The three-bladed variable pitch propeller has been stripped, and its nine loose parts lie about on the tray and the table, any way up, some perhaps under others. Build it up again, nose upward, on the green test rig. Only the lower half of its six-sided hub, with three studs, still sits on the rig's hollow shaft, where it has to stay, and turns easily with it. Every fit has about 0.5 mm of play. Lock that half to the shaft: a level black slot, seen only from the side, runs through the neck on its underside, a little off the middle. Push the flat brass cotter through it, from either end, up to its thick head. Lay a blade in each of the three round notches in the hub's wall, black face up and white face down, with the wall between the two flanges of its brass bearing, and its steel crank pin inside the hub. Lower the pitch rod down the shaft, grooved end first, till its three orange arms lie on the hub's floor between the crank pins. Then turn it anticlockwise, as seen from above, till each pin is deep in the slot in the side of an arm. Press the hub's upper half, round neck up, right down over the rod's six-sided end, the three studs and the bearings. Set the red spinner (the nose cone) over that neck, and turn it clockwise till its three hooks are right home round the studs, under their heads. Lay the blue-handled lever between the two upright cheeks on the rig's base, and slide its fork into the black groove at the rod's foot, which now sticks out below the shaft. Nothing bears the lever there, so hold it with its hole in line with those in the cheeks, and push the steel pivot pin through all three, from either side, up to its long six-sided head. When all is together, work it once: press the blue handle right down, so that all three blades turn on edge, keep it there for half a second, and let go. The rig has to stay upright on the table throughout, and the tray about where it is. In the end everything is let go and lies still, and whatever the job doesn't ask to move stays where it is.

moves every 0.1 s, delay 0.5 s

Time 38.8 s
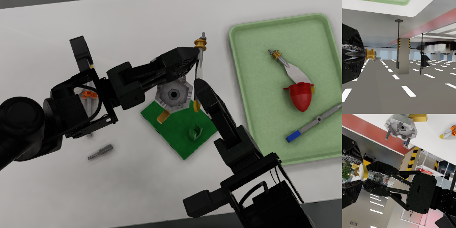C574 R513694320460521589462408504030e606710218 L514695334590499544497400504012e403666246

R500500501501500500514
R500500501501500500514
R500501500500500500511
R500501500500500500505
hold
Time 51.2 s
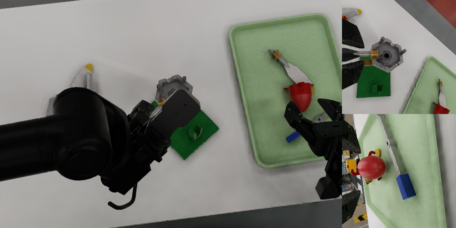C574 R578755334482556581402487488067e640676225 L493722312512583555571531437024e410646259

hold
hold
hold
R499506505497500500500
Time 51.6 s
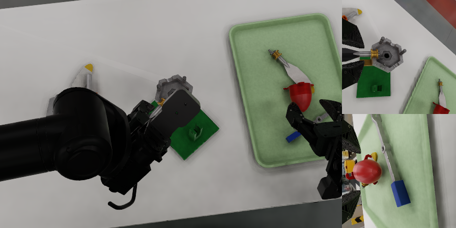C574 R580757334483557581401488488067e640677225 L493722312512583555571531437024e410646259

R498510509496500500500
R498507512497500500500
R498507509
R498505508
R497505506
R498503503
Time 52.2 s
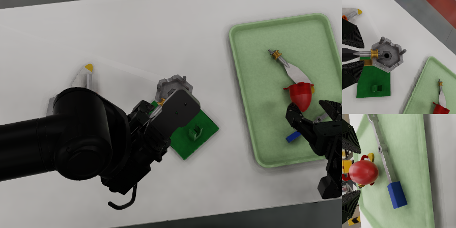C574 R580760336483559579401488488067e639678226 L493722312512583555571531437024e410646259

R499503503
R499505504
R498505505
R498504504
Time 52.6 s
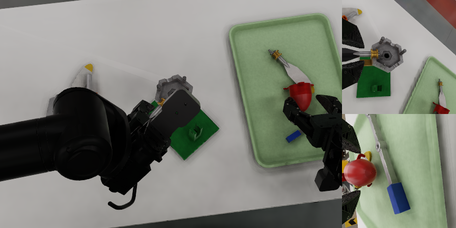C574 R579762339484561578401488488067e637681228 L493722312512583555571531437024e410646259

R499502502500499500472
R500501500500499500472
R500500499499500500479
R500500499499500500489
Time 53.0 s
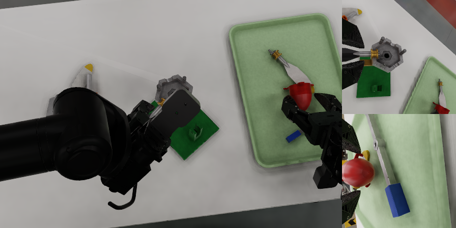C574 R578764340484561578401488488067e636683229 L493722312512583555571531437024e410646259

R500500500500500500489
R500500500500500500489
hold
hold
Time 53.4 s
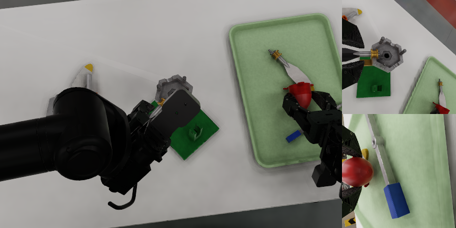C574 R578764341483561578402488488052e635684229 L493722312512583555571531437024e410646259

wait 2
R500489500
R500478500
R491470498499500502490
R480471495496499504490
R470482492494498506490
R467490493494499507490
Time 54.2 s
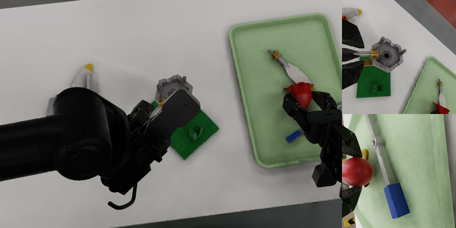C574 R578764340483561577401488488052e636683229 L493722312512583555571531437024e410646259

R468495493494500507490
R473502494496499506490
R480507497497499505490
R485510496497500503490
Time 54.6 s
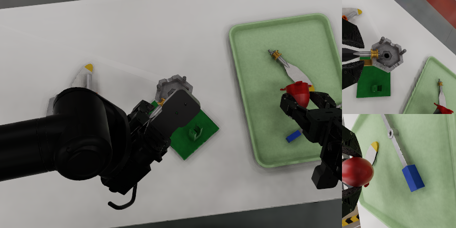C574 R573755337480565573402483489052e638679230 L493722312512583555571531437024e410646259

R490504499
R495505500
R499507502500500501490
R499508502
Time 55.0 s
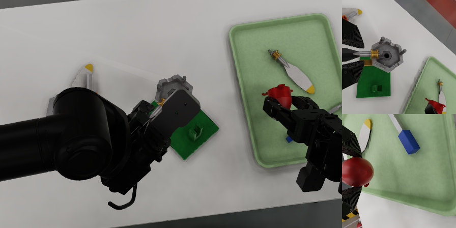C574 R561756333473570567404473490052e635682232 L493722312512583555571531437024e410646259

R499504502
R499503502
R499504502
R500506502
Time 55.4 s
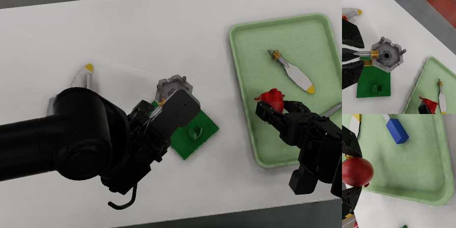C574 R559759332472570565405472490052e634685232 L493722312512583555571531437024e410646259

R499505501
R500502501
hold
hold
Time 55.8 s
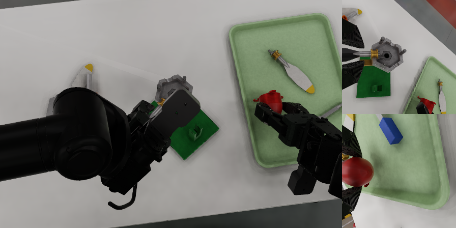C574 R559761332472570565405472490052e633686232 L493722312512583555571531437024e410646259

hold
hold
hold
hold
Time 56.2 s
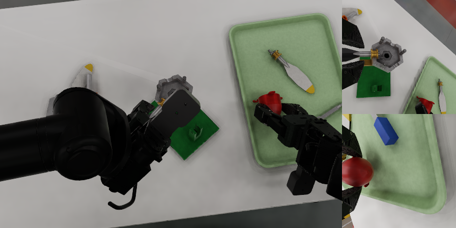C574 R559763333472570566405471490052e632687232 L493722312512583555571531437024e409646259

R499500500500500500514 L502497502500503496500
R499500500500500500513 L505494504499506491500
R503493493500500500510 L504491506499507488500
R506485485 L505490506499508486500
R510479485499497499500 L505491506499509484500
R511477487499493497500 L505491506498509484500
R516475504500489495500 L503493504498509485524
R517477517499485494500 L503493506499509485524
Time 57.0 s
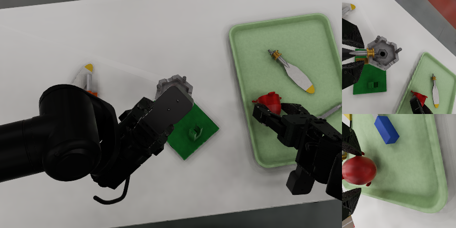C574 R558762332472570566405471490061e633686232 L494720314523582553570524432024e406646255

R515482520500491495500 L500498504499505491518
R514487525500491495464 L500498505499505491508
R511495525498485495464 L504494504498508486500
R515495537500485494472 L500496507497508485500
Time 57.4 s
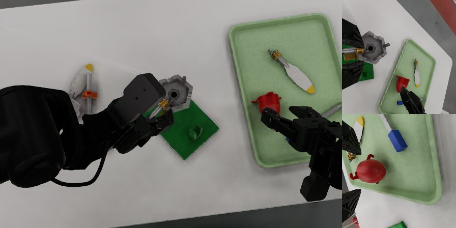C574 R562754327467572561406473481063e639677232 L498715315552573545561506421029e398648245

R512501535500485494489 L501498506498509485500
R510509533499484494500 L501498506498509485500
R509513533498484494500 L500499506497509485500
R508518531498486494500 L501498506498508486500
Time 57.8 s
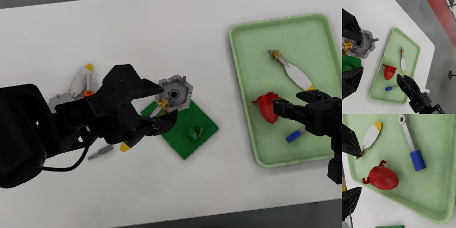C574 R567749336461575553409479463038e639672239 L500711317569562537551495414047e395651239

R506519527499488495500 L501500505498506489500e507517505
R505518522499490496500 L501501504498505491500
R503510513499495498500 L501499504500503495500
R500503505 L501498505500505492500
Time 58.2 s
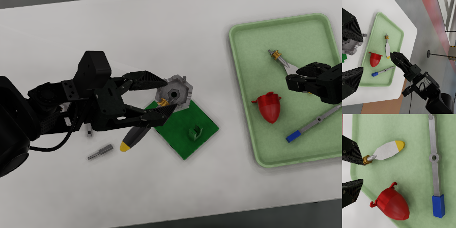C574 R572752350457579543419487442028e632674251 L502708319586544524535482408048e395655238

L504493504499509486500
L503496507497509485500
L503496508497509485500
L503495509498508485500
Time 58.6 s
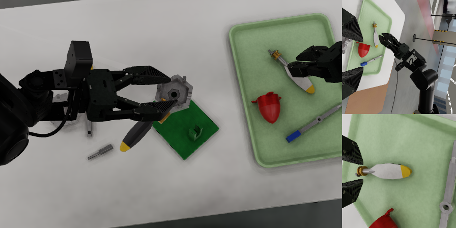C574 R574758358455582536427490432028e625675260 L503707320593533517525477406048e397660240

L503496508498507487500
L502498506499505491500
L502498506500503493500
L502497505499504493500
